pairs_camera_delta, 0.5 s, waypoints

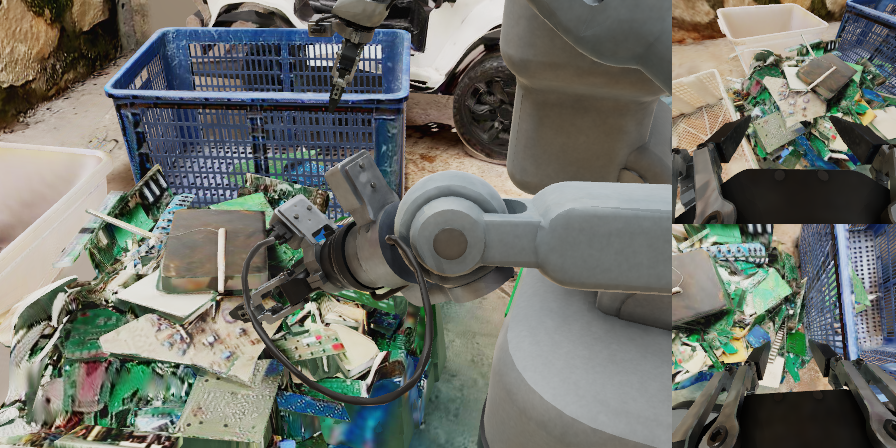R -2 -218 1302, -28 76 59, 16 -57 81, 56. L -83 76 831, -61 25 75, 61 -45 65, 101. Camera 859, 0 -85 -53

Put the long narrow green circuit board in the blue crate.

R: position x=+16 y=+94 z=-60 rotation rx=-0.3 ry=-2.6 rz=-1.7 grip=-5
